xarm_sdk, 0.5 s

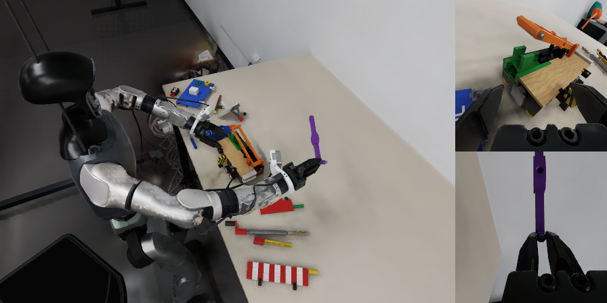R 508 -244 223, 99 10 14, -13 -5 99, 10. L 367 72 60, 69 -63 -37, -55 -78 30, 82. Camera 117 -545 792, 26 58 -77, 92 -40 0
right.set_servo_cartesian([507.6, -243.5, 222.6, 82.0, -2.1, 95.9])
right.set_gripper_position(100)
left.set_servo_cartesian([366.6, 72.2, 60.3, 141.3, -61.7, -0.2])
left.set_gripper_position(847)

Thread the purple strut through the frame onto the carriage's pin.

right.set_servo_cartesian([474.2, -210.7, 185.6, 89.3, 11.2, 115.0])
right.set_gripper_position(0)
left.set_servo_cartesian([366.6, 72.3, 60.1, 141.4, -61.7, -0.2])
left.set_gripper_position(850)
